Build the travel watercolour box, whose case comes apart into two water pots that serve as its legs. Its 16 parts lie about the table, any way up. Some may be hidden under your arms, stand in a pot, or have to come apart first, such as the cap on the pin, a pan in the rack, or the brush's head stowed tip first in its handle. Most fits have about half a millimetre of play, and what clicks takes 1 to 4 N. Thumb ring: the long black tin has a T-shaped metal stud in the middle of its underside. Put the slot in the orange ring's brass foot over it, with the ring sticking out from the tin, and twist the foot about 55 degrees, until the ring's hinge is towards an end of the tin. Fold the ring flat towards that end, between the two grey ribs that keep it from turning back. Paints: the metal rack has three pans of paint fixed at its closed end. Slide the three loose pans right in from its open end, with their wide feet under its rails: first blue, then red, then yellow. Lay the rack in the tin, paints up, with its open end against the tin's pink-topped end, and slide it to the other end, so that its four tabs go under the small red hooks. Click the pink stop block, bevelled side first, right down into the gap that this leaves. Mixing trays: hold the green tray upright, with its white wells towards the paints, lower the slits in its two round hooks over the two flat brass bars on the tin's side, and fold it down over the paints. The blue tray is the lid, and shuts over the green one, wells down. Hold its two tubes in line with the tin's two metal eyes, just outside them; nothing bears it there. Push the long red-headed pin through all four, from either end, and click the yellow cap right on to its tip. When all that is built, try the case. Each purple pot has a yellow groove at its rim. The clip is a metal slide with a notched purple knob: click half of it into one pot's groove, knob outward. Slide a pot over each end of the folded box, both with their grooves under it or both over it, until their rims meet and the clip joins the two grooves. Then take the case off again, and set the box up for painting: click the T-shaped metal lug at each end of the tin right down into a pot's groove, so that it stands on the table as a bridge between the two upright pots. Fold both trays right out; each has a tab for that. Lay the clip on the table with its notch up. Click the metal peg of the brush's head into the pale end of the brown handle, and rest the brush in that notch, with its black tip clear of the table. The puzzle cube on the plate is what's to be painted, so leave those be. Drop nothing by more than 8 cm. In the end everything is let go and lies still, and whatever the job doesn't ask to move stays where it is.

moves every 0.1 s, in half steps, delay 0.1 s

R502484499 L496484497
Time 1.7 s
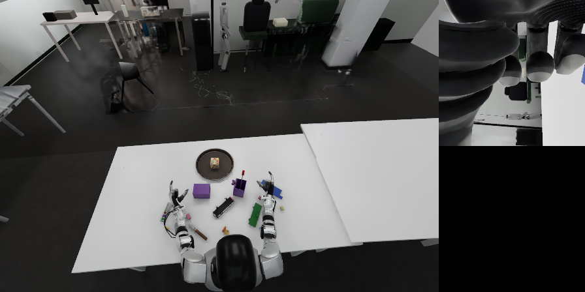C550 R562740387434484573425502433085e557730307 L441736371547492588416464542086e456731295

R502470499500500496500 L496470496
R508452503500504487500 L477454480495494503500
R514446506500506478500 L458448469492490506500
R513464503500504482500 L465458475496492504500
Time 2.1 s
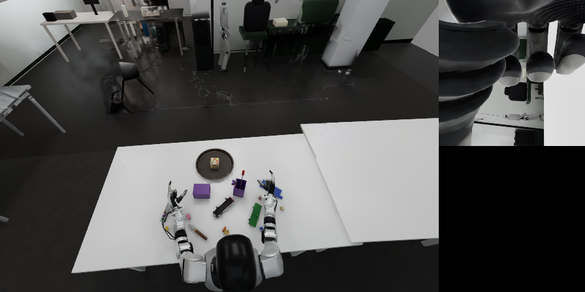C550 R563736387434488574425505434085e558733304 L438733368546497589416465542086e455735288

R510472502499504480460 L457466472496490504460
R514474502497506477460 L445480460491486504460
R521470501497508472485 L433480451487484506484
R519472502497506470500 L433480451488484508500
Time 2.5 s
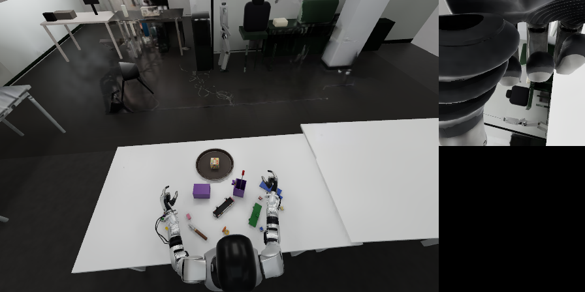C550 R565730387435498576425515436045e561733303 L430730362540504591415464539046e451736279

R519474502497506470500 L430484448488482508500
R521474501497508470500 L429488446488482508500
R521474501497508470500 L429492446488482508500
R521476501498508470500 L426494445488482508500
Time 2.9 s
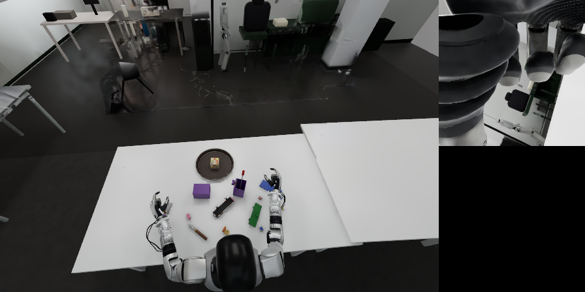C550 R568726387438511578427527437045e564731302 L419729353531515594414463534046e447734271

R523478502498508470500 L426496445487480509500
R521476503499508471500 L425496443487480509500
R521472503499508471500 L427496443487482509500
R521472501499508471500 L425498443488482508500
